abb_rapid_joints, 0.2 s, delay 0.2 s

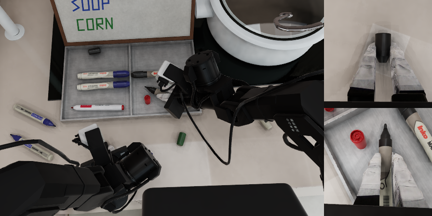R joints 39 128 -72 -18 13 -18, 387 31 24, 37 66 -66, 87 -49 0, 16. L joints -56 108 -36 1 43 -71, 242 171 13, 59 22 -77, 36 -93 1, 18. Camera 99 39 684, 35 -1 -94, -3 -100 0
T_ROB_R: MoveAbsJ [38.5,127.7,-71.6,-17.8,13.0,-18.3], vmax, fine, tool0;
T_ROB_R: g_MoveTo 16.2;
T_ROB_L: MoveAbsJ [-55.6,107.5,-35.7,1.1,42.5,-71.1], vmax, fine, tool0;
T_ROB_L: g_MoveTo 17.9;

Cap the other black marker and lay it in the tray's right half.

T_ROB_R: MoveAbsJ [38.4,127.0,-72.6,-16.0,13.4,-18.1], vmax, fine, tool0;
T_ROB_R: g_MoveTo 0.0;
T_ROB_L: MoveAbsJ [-55.5,105.5,-37.0,4.3,42.3,-70.9], vmax, fine, tool0;
T_ROB_L: g_MoveTo 0.0;
